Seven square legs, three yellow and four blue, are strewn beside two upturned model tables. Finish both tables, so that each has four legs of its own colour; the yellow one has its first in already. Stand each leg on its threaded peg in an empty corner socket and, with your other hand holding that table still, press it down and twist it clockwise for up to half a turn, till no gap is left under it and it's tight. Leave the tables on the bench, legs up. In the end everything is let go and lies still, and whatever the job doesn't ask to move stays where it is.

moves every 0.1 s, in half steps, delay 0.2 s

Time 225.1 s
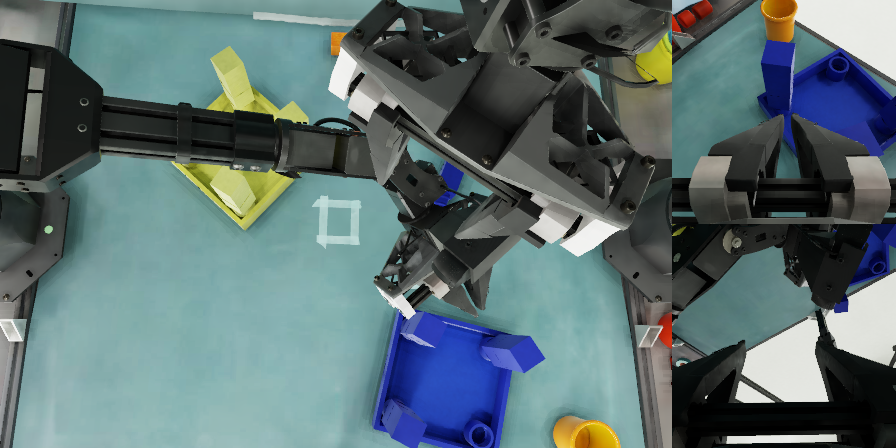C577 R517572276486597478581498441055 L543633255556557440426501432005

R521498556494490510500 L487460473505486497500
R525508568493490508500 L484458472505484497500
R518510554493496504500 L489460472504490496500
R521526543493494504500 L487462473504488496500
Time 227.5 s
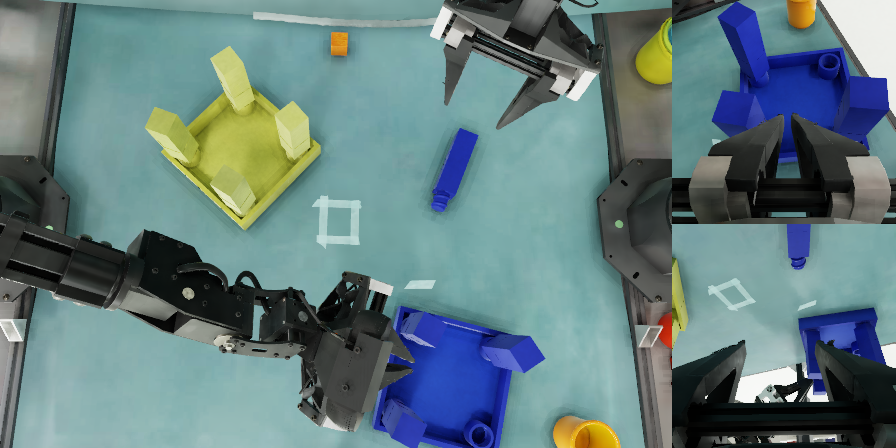C577 R541621308481590461590500456055 L522637241582553479470508405005

R514574511494496501500 L498528492495496489500
R518586514494496501500 L502538495494494487500
R513566509493498499500 L501528493496498488500
R513562509494498501500 L501526488496500488500
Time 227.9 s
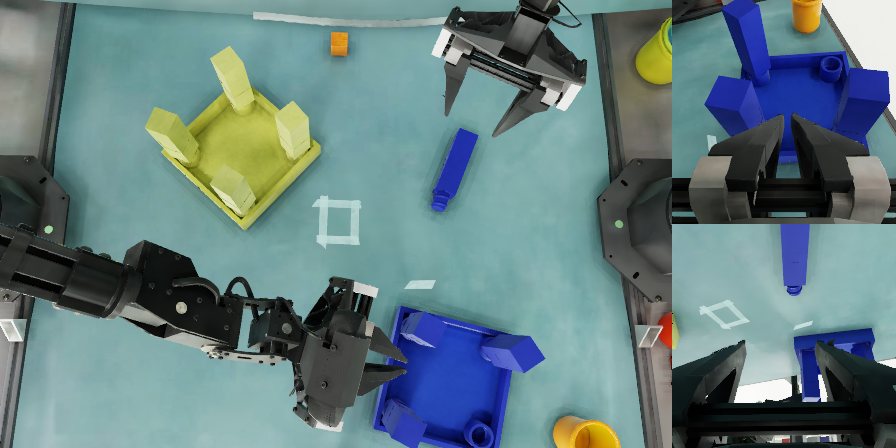C577 R543632310481589459591500458055 L522640241586548480474506403005

R514560506494496501500 L500526487496502491500
R513558509 L500524487494502492500
R512550505 L500522487496502493500
R505536502 L501514488497500495500
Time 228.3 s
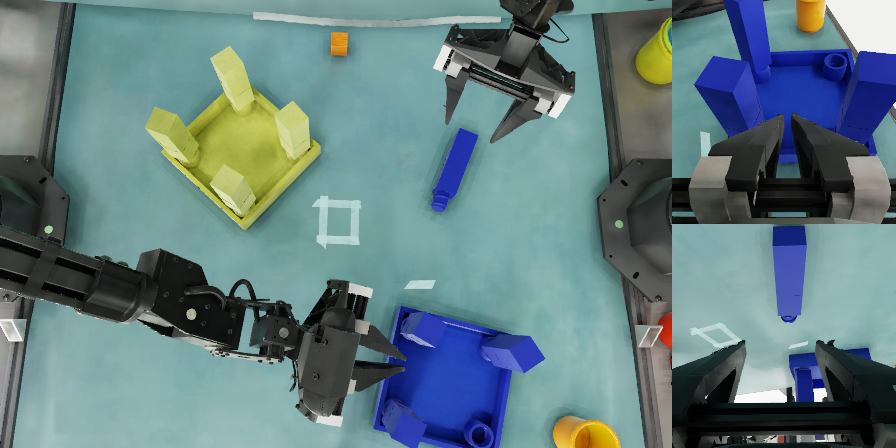C577 R546641312481588457591500459055 L523645240588543480476504403005

R504532500496498500500 L501512488497502495500
R504530500496498500500 L502510486495502494500
R504528500 L500512487496502496500
R506526499496498500500 L501510488496502496500
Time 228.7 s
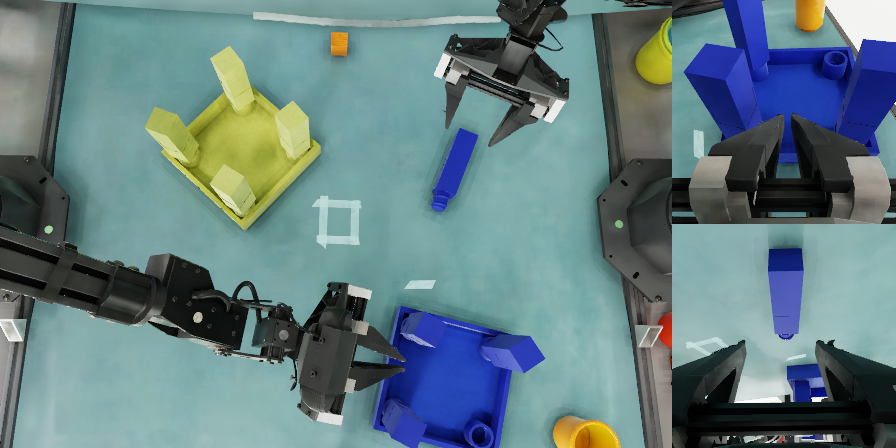C577 R547646313481588456591500459055 L523648240589541479476503403005

R506524499 L501508488497504495500
R504524500 L501508488497504495500
R504524500 L503508487497502495500
R504518498 L502504490
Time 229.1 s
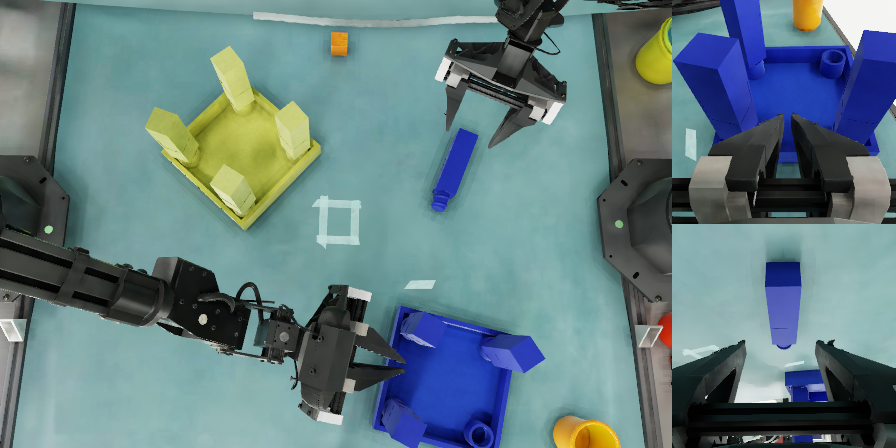C577 R548649314481588456592500460055 L523650239589539478475502403005

R503512496 L503500492
R500510496 L500498491
R500508496 L501496488
R501506497 L502494490
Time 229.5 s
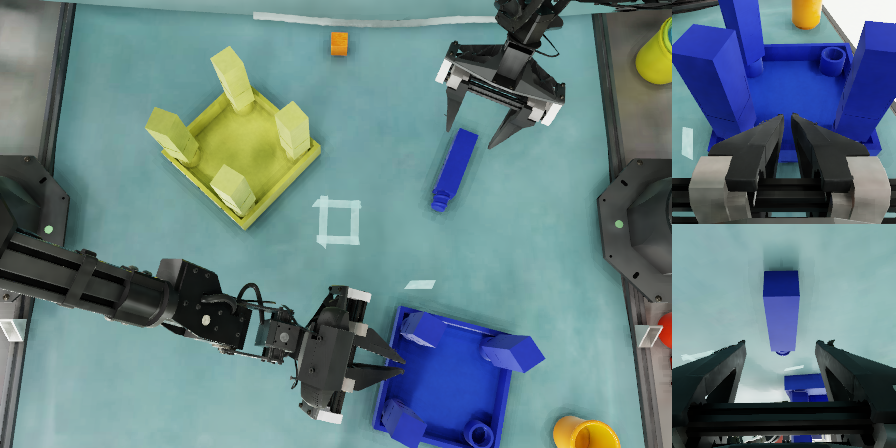C577 R548650314481587455592499460055 L523651239590539478475502403005

L500496491
L500496491
L502496495
L501498497
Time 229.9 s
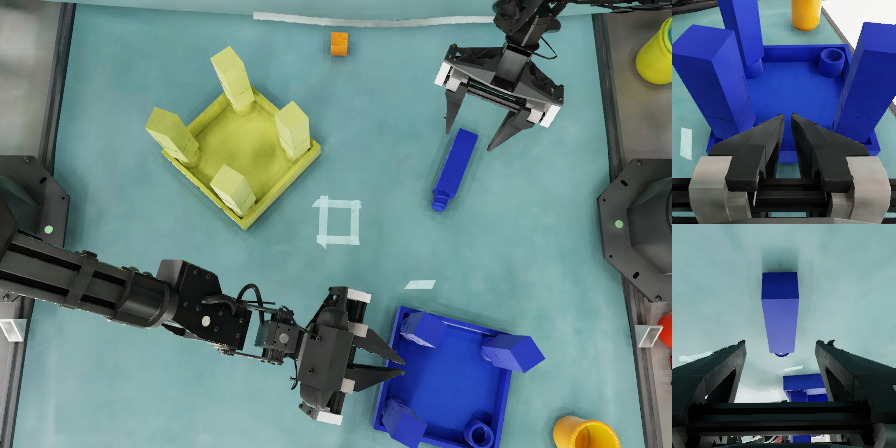C577 R548651313481587454592499460055 L523651239590538478475501403005

L501496497
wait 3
R501520502
R502536504
R504542504
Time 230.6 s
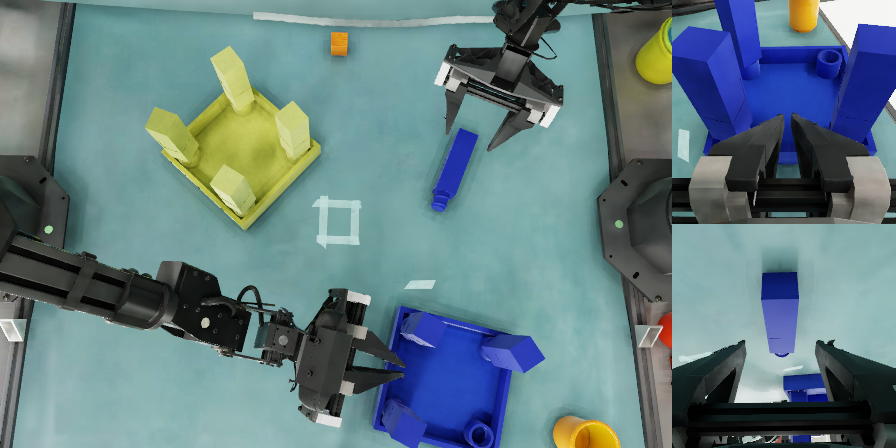C577 R548652313481587454592499461055 L523651238590537477475501403005

R504534504
R501522502
R503518501
R502518499
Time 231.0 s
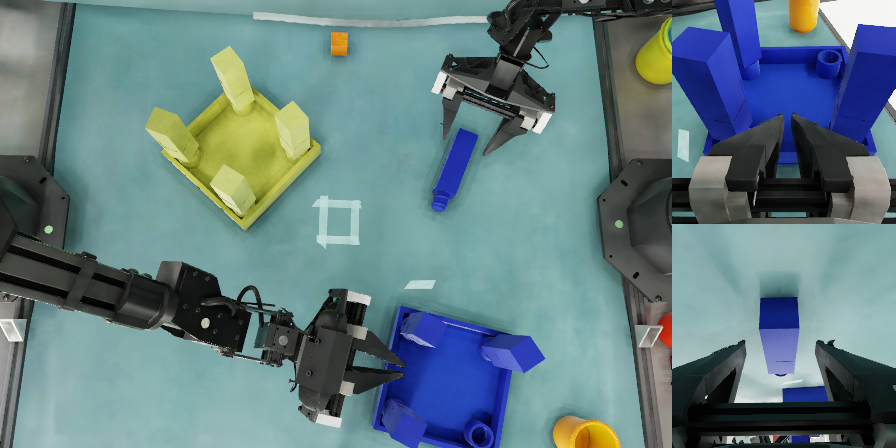C577 R549658314481587454592499460055 L523651238590537477475501403005

R503518501
R501516502
R501518502
R503518501
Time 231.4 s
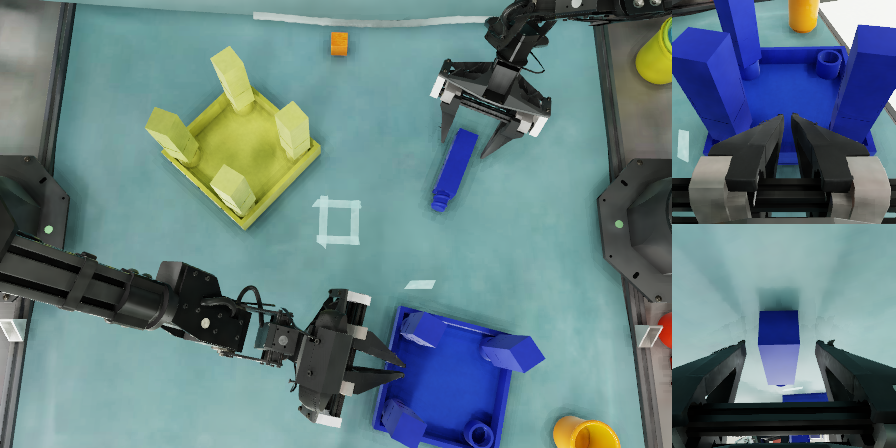C577 R549662314481587454592499460055 L523651238590537477475501403005

R501512502
R501506502
hold
hold
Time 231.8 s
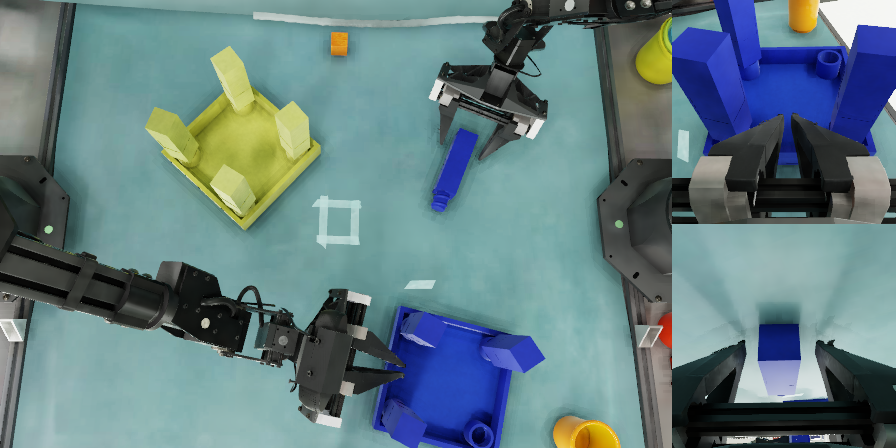C577 R549663315481587454592499460055 L523651238590537477475501403005

hold
R501500497498500501461
R500498500498502501461
R502500499500502500475
R502500499500500500487
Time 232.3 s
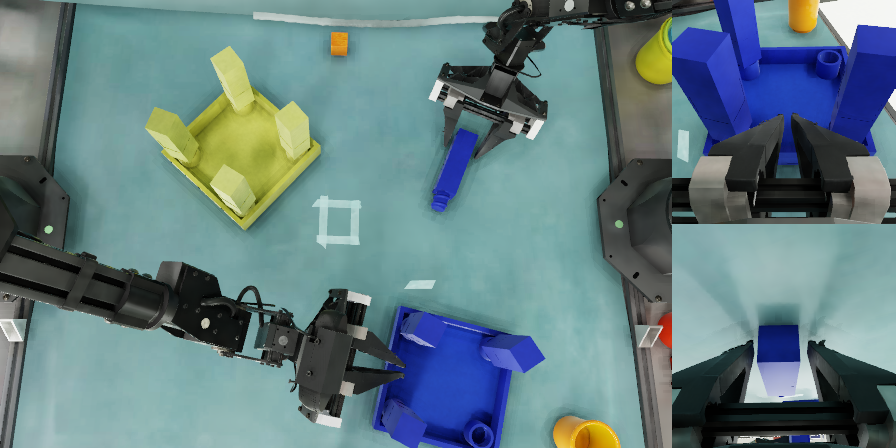C577 R549663314481587454592499460030 L523651238590537477475501403005

R500500500500500500488
R499500498500500500488
R497474490504496500490 L499514498
R497448479509492500490 L499524498498498501500
R491430464515486504490 L499526498
R487426451521480505490 L499516498
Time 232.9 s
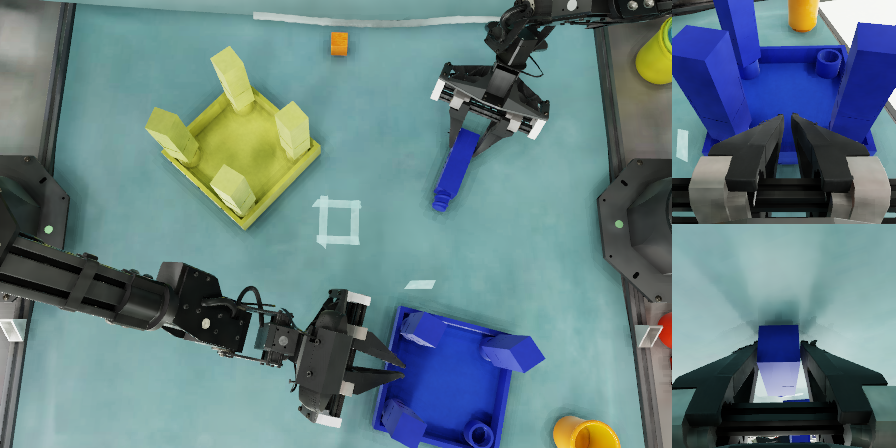C577 R550659313482588456592500461030 L523653238590538477475501403005

R489430445522480505490 L500512500
R492454461515486504490 L500508500
R492456461516486505490 L502510499
R493452454521484505490 L503512501
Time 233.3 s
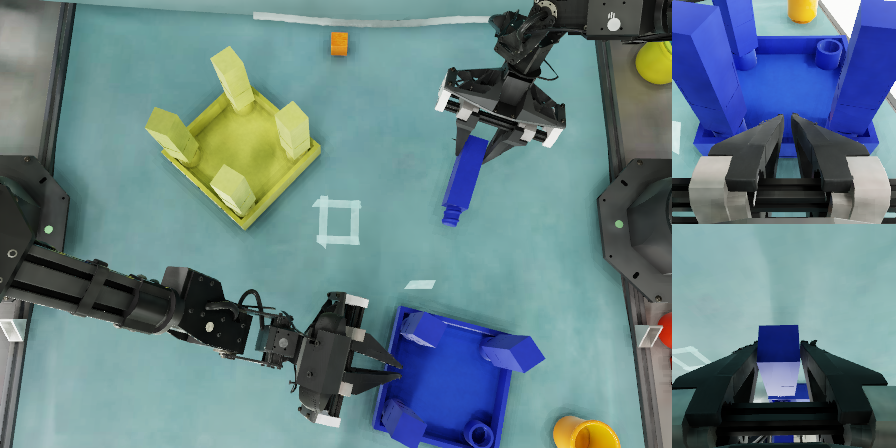C577 R548650305484592463596505471030 L523655238590538478475501403005

R491446446522480509490 L501516502
R489444441522478509490 L497518504
R488442444523478511490 L495518503
R488442444523478511490 L493522504
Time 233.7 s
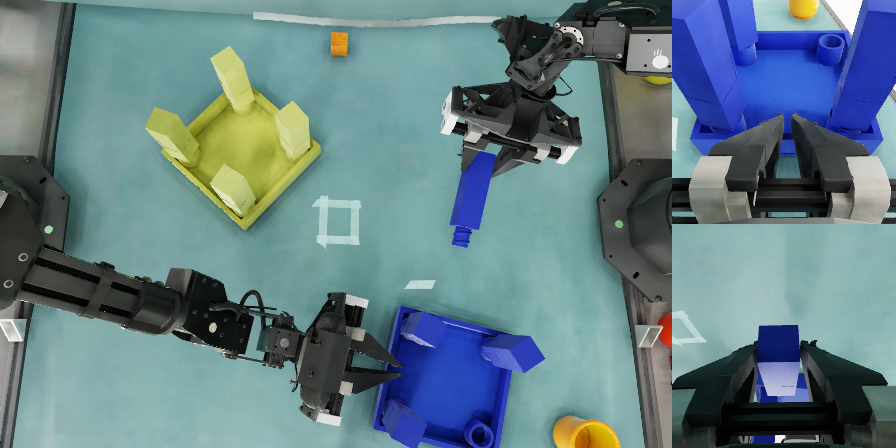C577 R548642297484595473598511481030 L523657238590537478476500403005

R488442444522478509490 L491526504
R485440443522478509490 L487530506
R477434444524478513490 L487532504503498505500
R474432442524478513490 L486532507504498507500
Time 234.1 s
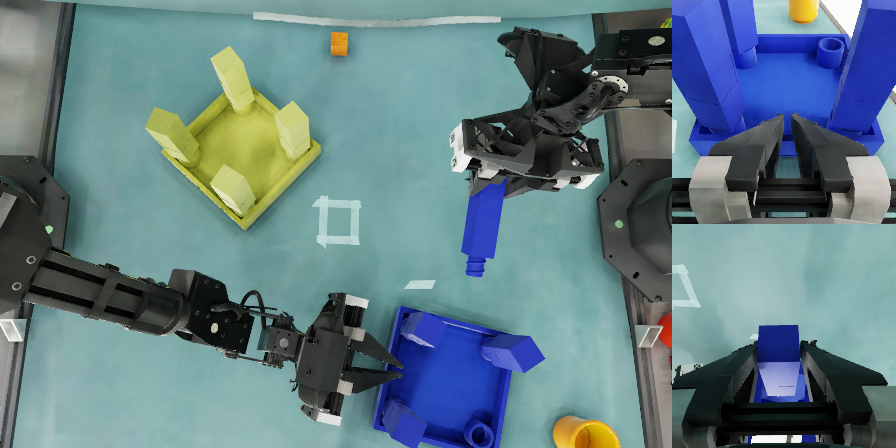C577 R547633287484597483599515495030 L524657237591534477476500403005

R472432438525478514490 L485532505502500508500
R473434440522478514490 L485530505504500507500
R470442435525476514490 L485530505504500507500
R468446431528478515490 L485530505502500508500
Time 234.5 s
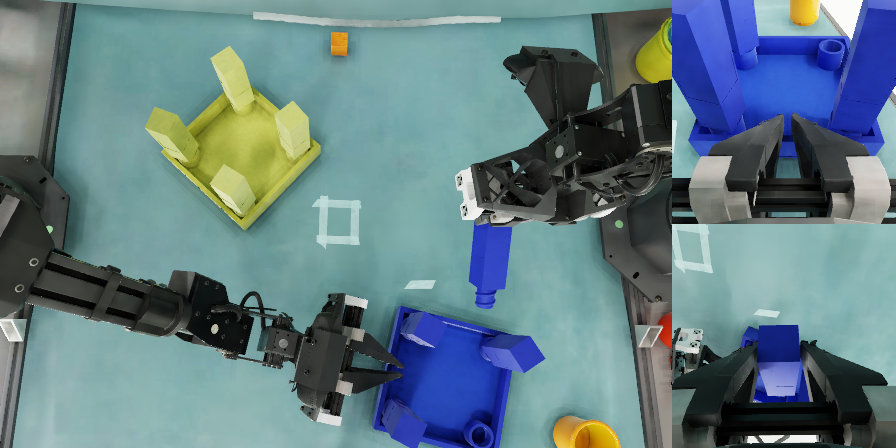C577 R545624276481598494597520510030 L524657237592534478476500403005

R471454436524478513490 L485532505503500510500
R470466435524478513490 L487528506504500507500
R470476430527478514490 L487528506504500507500
R474482437521480512490 L486528507502500508500
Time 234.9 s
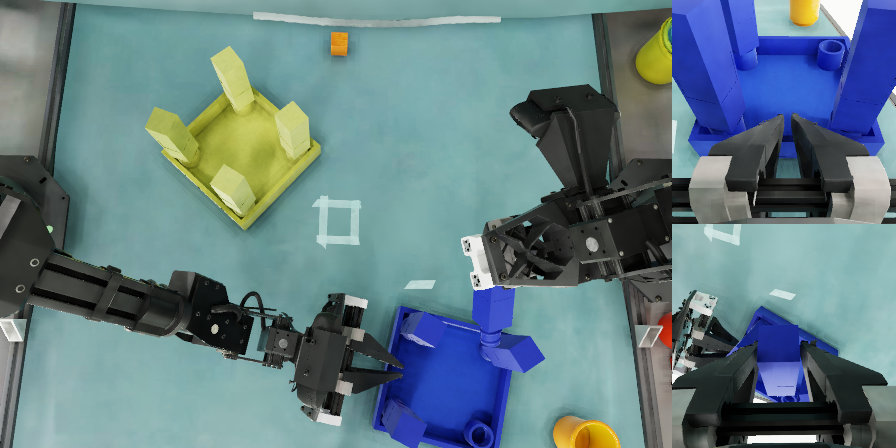C577 R542618265475597506594523525030 L524657237592533478477500403005

R475490432523478511490 L487528506502500508500
R475494427526478512490 L487528504504500507500
R480496436522480509490 L487528506504500507500
R486500431523476511490 L487528506504500507500
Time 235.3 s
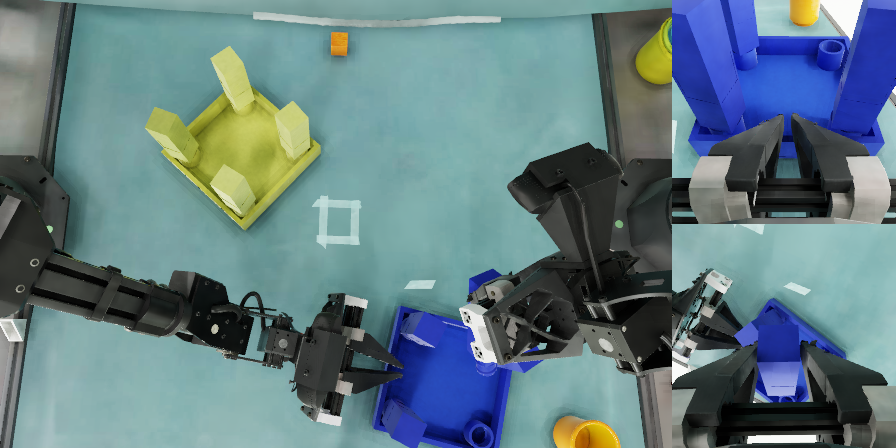C577 R540618254470594517589522540030 L524657237592533478477500403005

R485506429526476512490 L487528506502500508500
R489504436519480511490 L486530507503500510500
R493508432521478510490 L487528504504500509500
R495514431526476512490 L487528506504500507500
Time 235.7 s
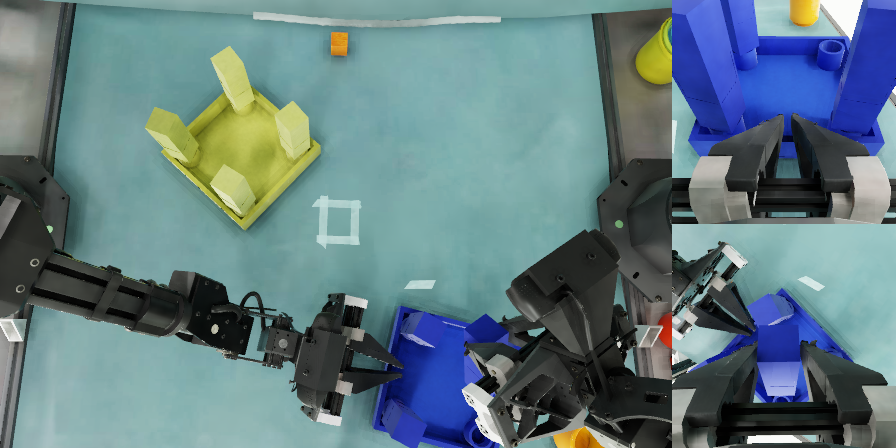C577 R539621242463589526581517556030 L524657237592533478477500403005

R498510441521480510490 L486530507503500510500
R502512437521478510490 L486528507502500508500
R499514440522478509490 L487528506504500507500
R499510445520480508490 L487528506504500507500
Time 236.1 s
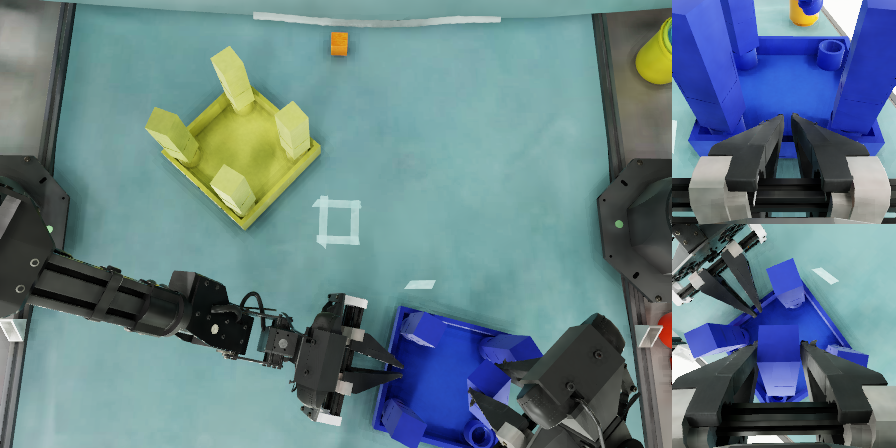C577 R540625234458585532574511566030 L524657237592533478477500403005

R500506446516482510490 L487528506502500508500
R498504454513486509490 L487528506502500508500
R498504456512486507490 L487528504504500507500
R497500462509488509490 L487528506502500508500
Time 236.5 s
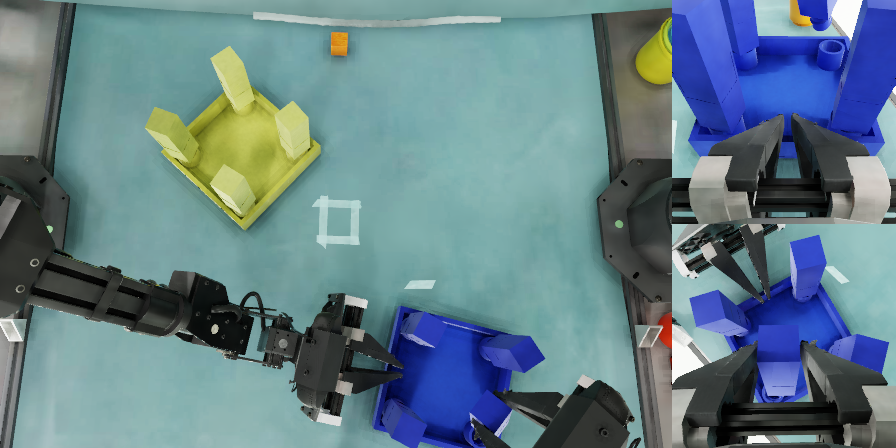C577 R542630226453579538565503576030 L524657237592533478477500403005

R494494470504492509490 L487528506502500508500
R494494474504494507490 L485528505504500507500
R492492475504494507490 L486528507502500508500
R495492471504494507490 L487528506502500508500
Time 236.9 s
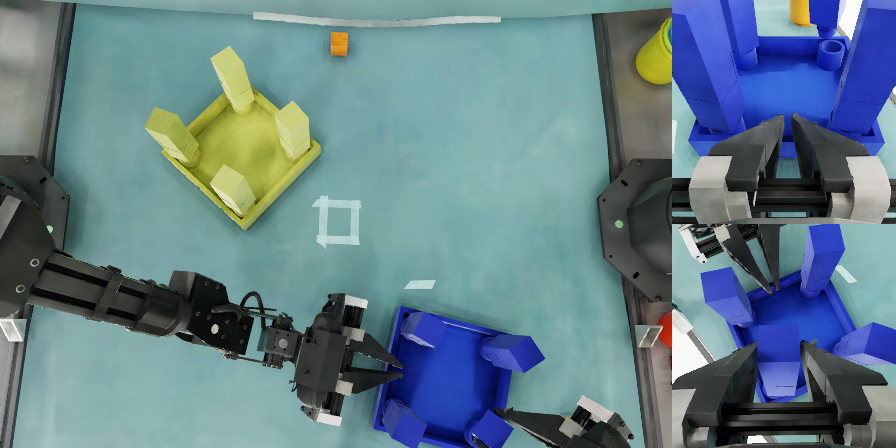C577 R543632223450577540562500579030 L524657237592533478477500403005

R495492471504492507490 L487528504504500507500
R495494471504492507490 L487528504504500507500
R496492473503494505490 L487526504502500508500
R494490478501496506490 L487528506502500508500
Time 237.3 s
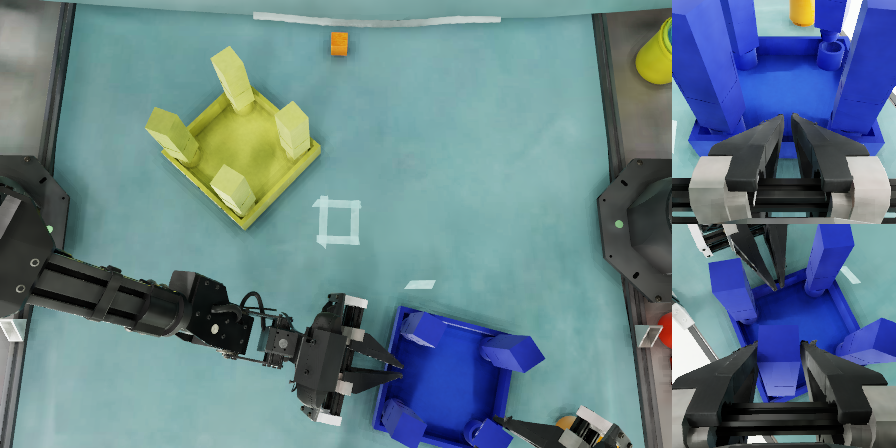C577 R543633220448575541559497580030 L524657237592533478477500403005

R494486483498496505490 L487528506504500507500
R493486486498496505490 L487528506502500508500
R494486487498498505490 L487528506502500508500
R494484487498498505490 L485530505504500509500
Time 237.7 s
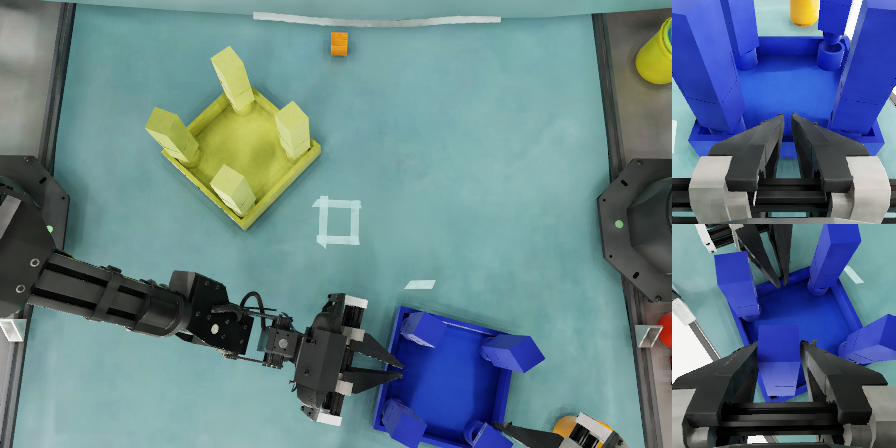C577 R543634220448575541559497581030 L524657237592533478477500403005

R495488489 L487528506504500507500
R498492492 L486528507502500508500
R498498496 L486530507503500510500
L487528504504500507500
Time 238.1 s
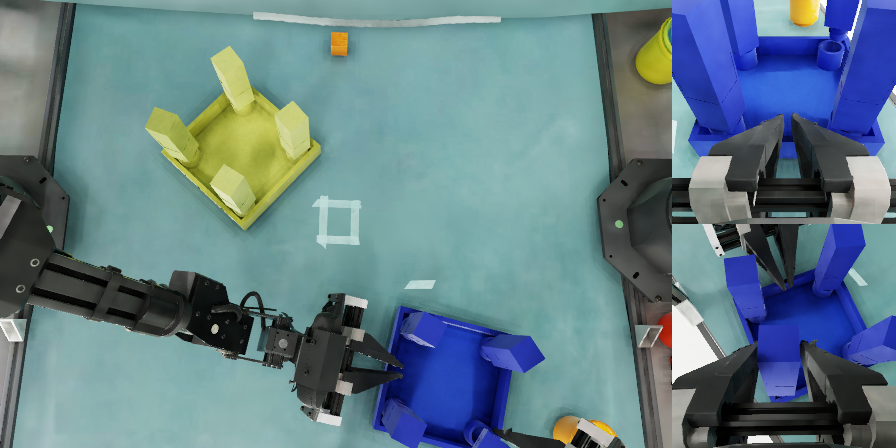C577 R543632218446574540558498581030 L524657237592533478476500403005

L487528506502500508500
L487526506502500508500
L487528506502500508500
L486528507502500508500
L485528505502500508500
L487528504504500507500
R503506505 L487528504504500507500
R507514510 L487526504502500508500
R505520511 L487526504502500508500
R506522508 L487528504504500507500
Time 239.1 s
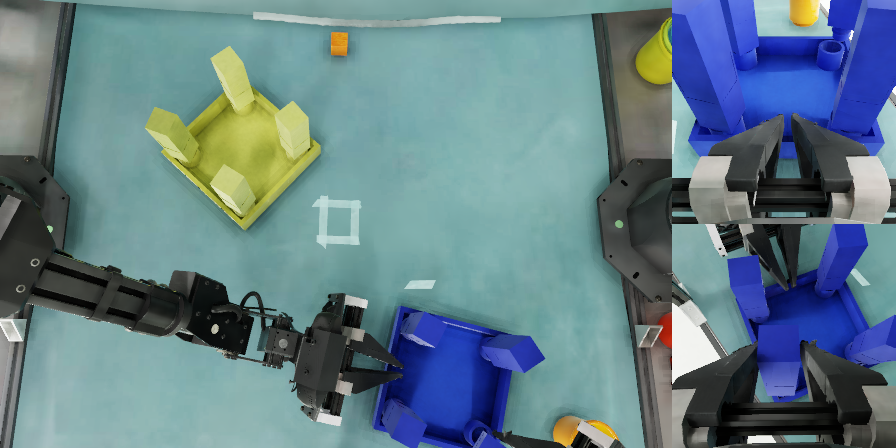C577 R542632218446574540558499581030 L524657237592533478476500403005

R504518509 L487528506504500507500
R504520507 L487528504502500508500
R502520508 L487528506502500508500
R502518508 L487528506504500507500
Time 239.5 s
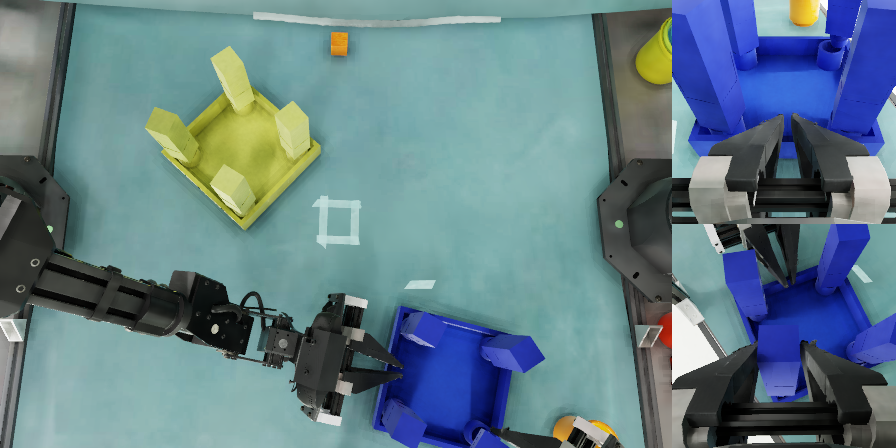C577 R543635218445574539558500581030 L524657237592533478476500403005

R504520512 L487526506504500507500
R500524513 L487528506502500508500
R503524514 L486530507503500510500
R504520509 L485530505504500509500
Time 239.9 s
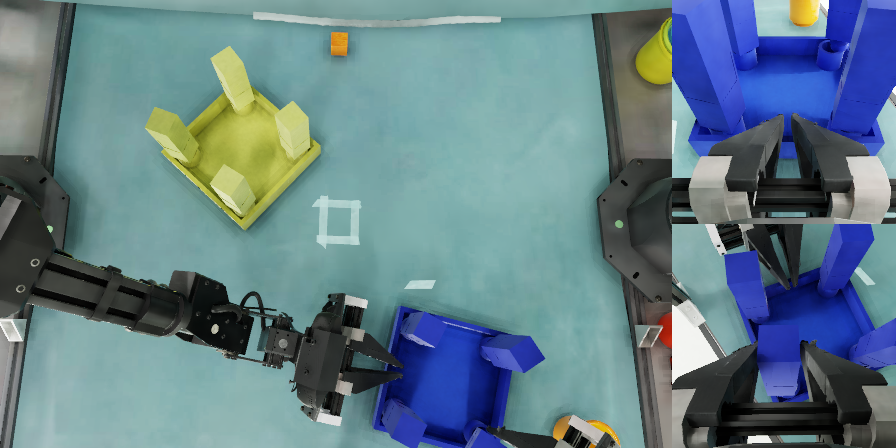C577 R542635219444573540558500582030 L524657237592533478476500403005

R506516504 L486528507504500507500
R508514503 L487528506502500508500
R508512503 L487528506502500508500
R505512502 L487528506502500508500
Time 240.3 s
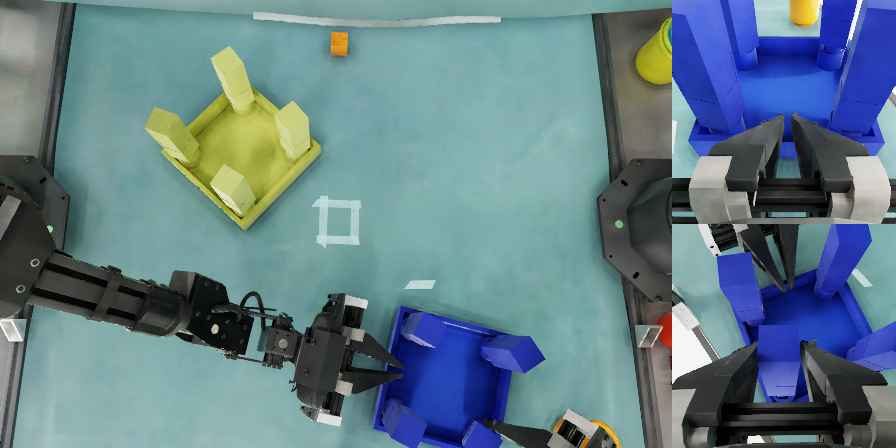C577 R542636220445573541558499581030 L524657237592533478476500403005

R504508503 L487526506502500508500
L488526508504500507500
L488528508502500508500
L487526506504500507500
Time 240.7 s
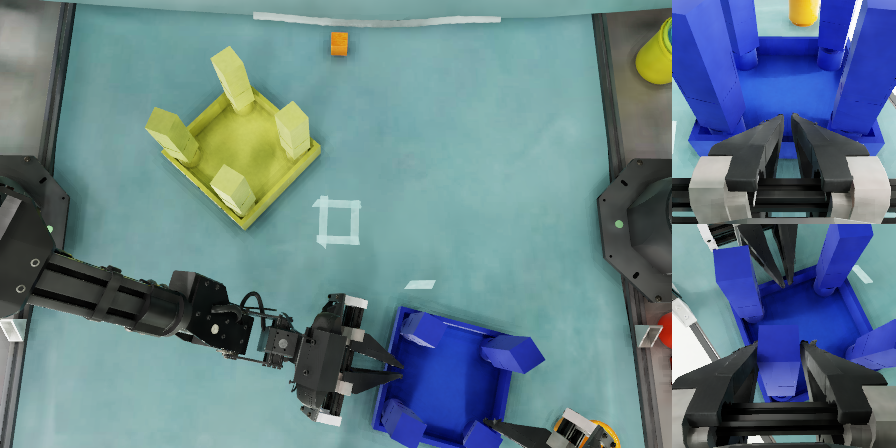C577 R542637220445574540558499581030 L524657237592533478476500403005

L487526506502500508500
R503502501 L486528507502500508500
R503502501 L487528506503500510500
R503502501 L487526506502500508500
R503502501 L486528507502500508500
R503502501 L486528507504500507500
L488526508504498507500
R508502494506502508490 L487528506502498508500
R512502488513502518490 L487526506502500508500
R517500480520498526490 L487528506502500508500
R522502478522496527490 L487528506504500507500
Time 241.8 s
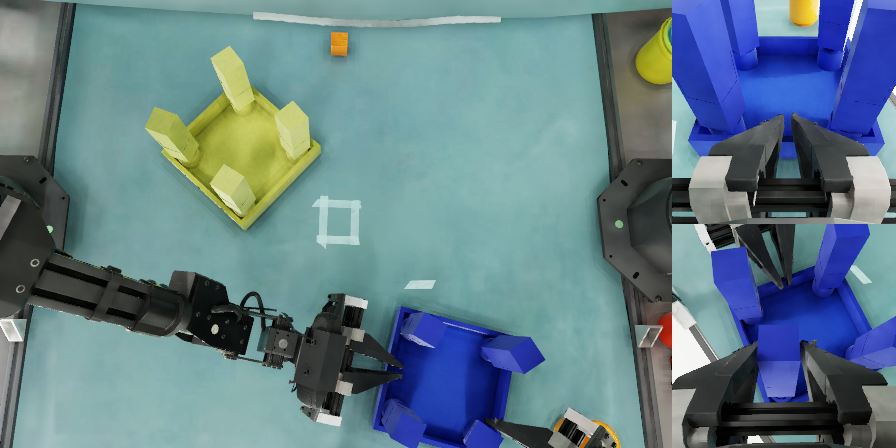C577 R543637219441567544560499580030 L524657237592533478476500403005

R522502478520496526490 L486528507504500507500
R522506480515498522490 L486528507502500508500
R518506482512498516490 L487528504502500508500
R512512488507498510490 L488528508504500507500
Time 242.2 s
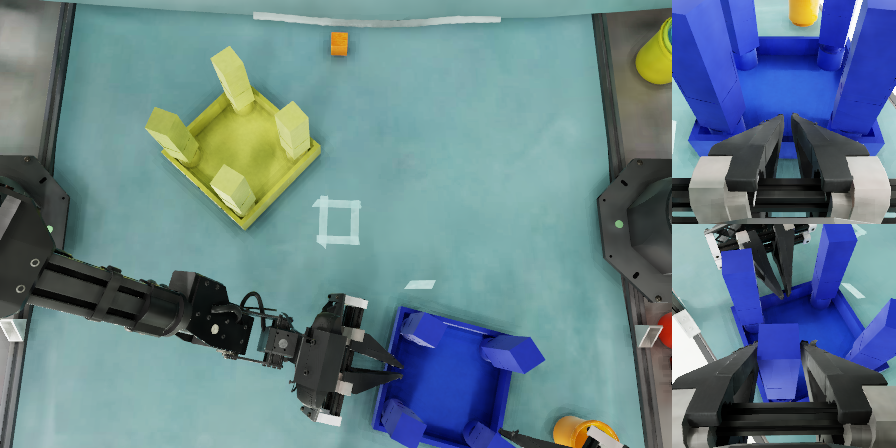C577 R546637217432553550559500581030 L524657237592533478476500403005

R506518490 L488528508504500507500
R503516492 L488526508504500507500
R501514493 L487526506502500508500
R500510496496500493533 L487528506502500508500
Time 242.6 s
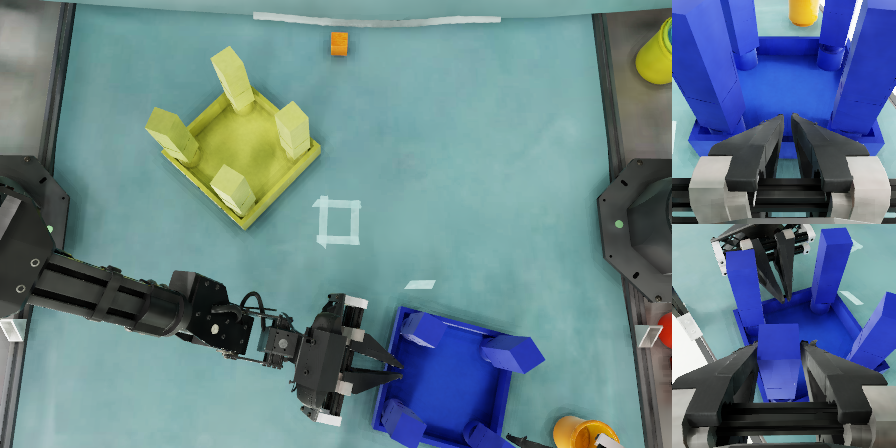C577 R548637216429548552558499581030 L524657237592533478476500403005

R500506496495500489533 L487528506504500507500
R496498497486500480522 L486528507502500508500
R495490498480500472500 L486528507502500508500
R491482500472500467500 L487528506502500508500
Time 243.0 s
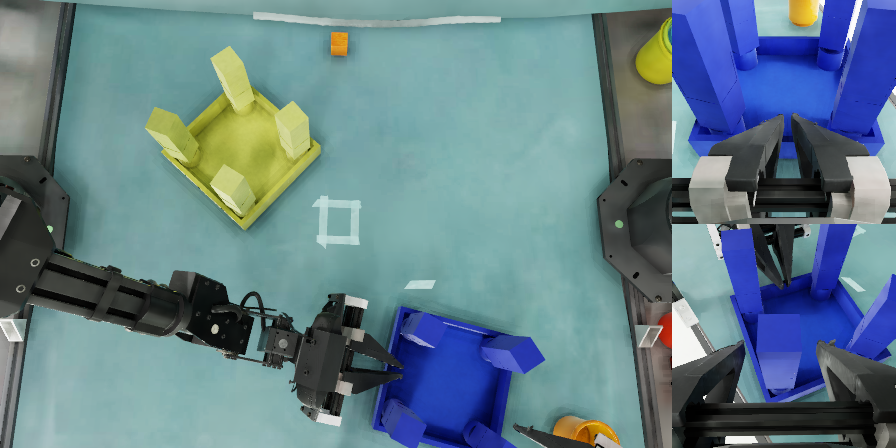C577 R550642215434558549558497582061 L524657237592533478476500403005

R488480499470502466500 L487526506504500507500
R490480498470502466500 L487528506504500507500
R489480496468502467500 L486528507502500508500
R488478493468500467500 L487526506502500508500
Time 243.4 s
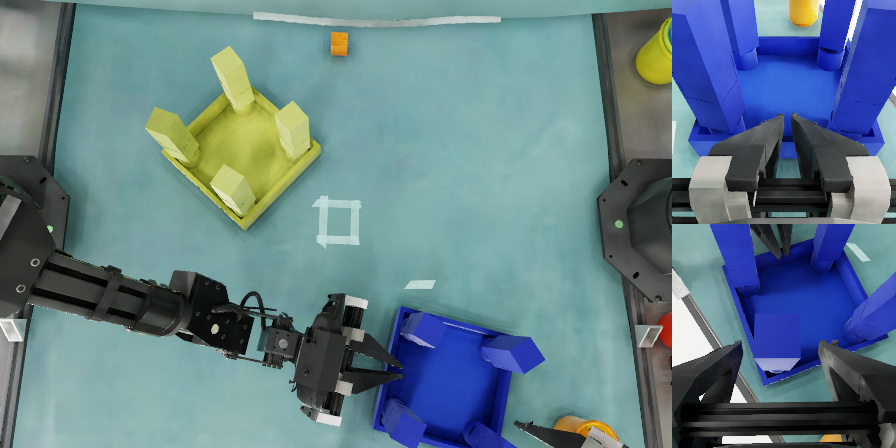C577 R550642216451578539557495582061 L524657237592533478476500403005

R488476493468500467500 L487528506504500507500
R486476494468502467500 L487528506504500507500
R488474493466502468500 L487528506502500508500
R488476493467502469500 L487528506502500508500
